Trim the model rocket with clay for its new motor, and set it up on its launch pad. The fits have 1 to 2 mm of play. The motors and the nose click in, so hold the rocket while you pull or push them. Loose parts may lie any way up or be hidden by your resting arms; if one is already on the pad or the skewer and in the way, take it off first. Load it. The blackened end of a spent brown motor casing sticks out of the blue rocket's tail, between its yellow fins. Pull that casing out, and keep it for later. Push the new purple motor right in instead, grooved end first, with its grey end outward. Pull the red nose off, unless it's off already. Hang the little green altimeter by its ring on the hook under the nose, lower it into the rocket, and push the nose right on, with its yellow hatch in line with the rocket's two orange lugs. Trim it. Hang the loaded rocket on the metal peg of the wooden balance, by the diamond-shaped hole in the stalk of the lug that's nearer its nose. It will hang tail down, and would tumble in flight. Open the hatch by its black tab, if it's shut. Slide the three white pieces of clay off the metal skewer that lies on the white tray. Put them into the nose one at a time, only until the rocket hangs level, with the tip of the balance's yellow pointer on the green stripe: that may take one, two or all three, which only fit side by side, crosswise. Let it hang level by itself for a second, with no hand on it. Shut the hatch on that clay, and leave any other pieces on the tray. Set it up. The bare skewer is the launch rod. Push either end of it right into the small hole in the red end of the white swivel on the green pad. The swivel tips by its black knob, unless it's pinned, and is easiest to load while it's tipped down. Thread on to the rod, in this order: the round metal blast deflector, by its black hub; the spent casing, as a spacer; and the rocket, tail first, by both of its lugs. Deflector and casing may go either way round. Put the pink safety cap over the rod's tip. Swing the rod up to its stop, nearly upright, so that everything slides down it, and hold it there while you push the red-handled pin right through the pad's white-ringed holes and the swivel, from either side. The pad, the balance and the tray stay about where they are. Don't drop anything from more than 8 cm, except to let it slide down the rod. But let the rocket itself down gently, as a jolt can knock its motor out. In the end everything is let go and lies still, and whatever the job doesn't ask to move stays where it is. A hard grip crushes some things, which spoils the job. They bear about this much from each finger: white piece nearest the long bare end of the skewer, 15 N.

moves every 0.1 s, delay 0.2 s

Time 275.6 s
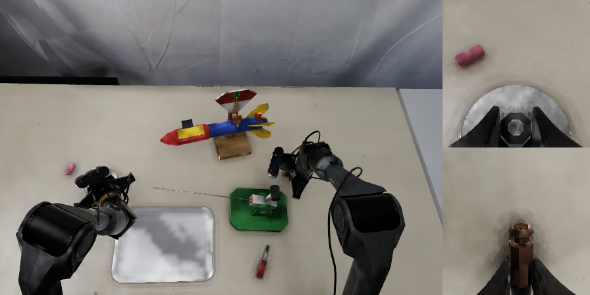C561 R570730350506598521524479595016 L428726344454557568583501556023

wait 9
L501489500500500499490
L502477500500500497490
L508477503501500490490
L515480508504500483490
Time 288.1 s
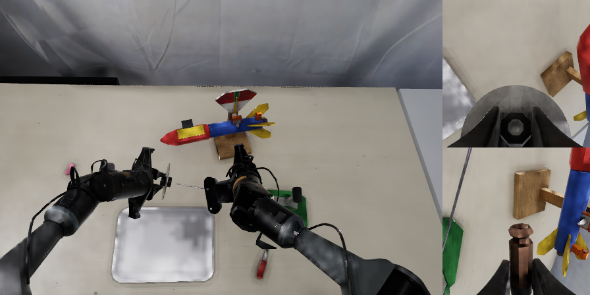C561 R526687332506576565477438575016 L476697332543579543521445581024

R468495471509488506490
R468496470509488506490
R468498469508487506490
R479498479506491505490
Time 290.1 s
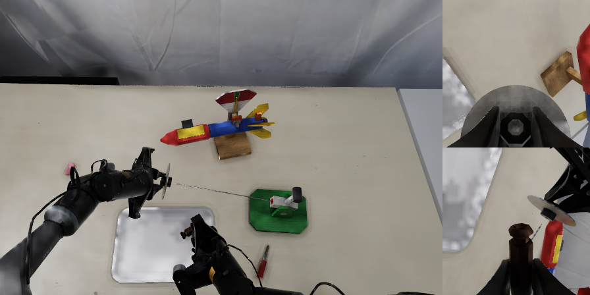C561 R499686299462558572466419548016 L476697332543579543521445581024

R500501498
R500501498
R500501498
hold
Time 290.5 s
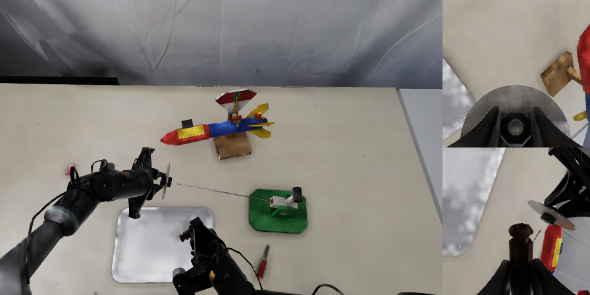C561 R498686298460558571467419548016 L476697332543579543521445581024

hold
hold
hold
hold
hold
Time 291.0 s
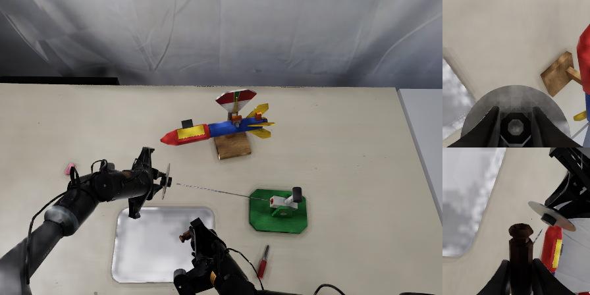C561 R498686297459558570466419548016 L476697332543579543521445581024

L503501499
L505501498500501499490
L507502498
L508502498
L505502499
L502501501
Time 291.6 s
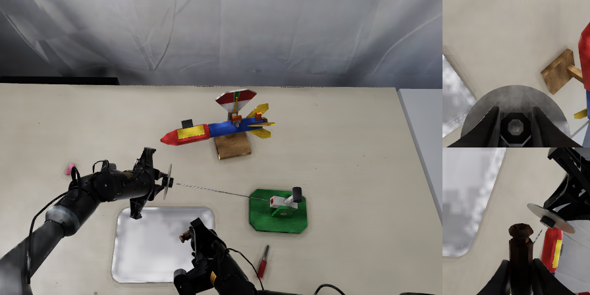C561 R498686297459558570466419548016 L478697331545579542522445581024

hold
hold
hold
hold
hold
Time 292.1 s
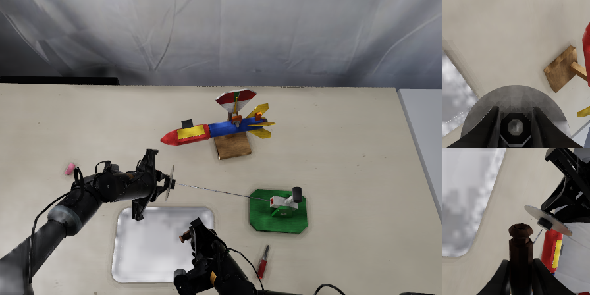C561 R498686297459558570466419548016 L478697331545579541522445581024

hold
hold
hold
hold
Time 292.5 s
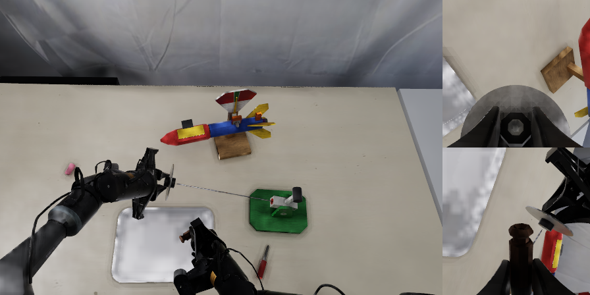C561 R498686297459558570466419548016 L478697331545579543522444580024

L502501499
L505502499
L506502499
L506502499
L505501500
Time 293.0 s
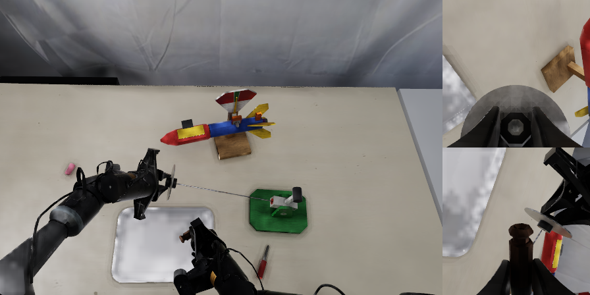C561 R498686297459558570466419548016 L480698331545579542521445581024

L505501501
L503500501
L502499501
L500498502
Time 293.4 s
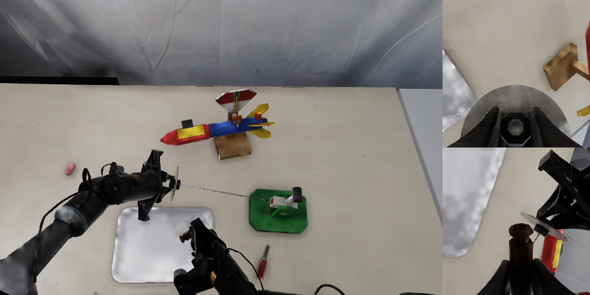C561 R498686297459558570466419548016 L481699330545579542521446581024

L500498502
L500498502
L499498502
L500498502
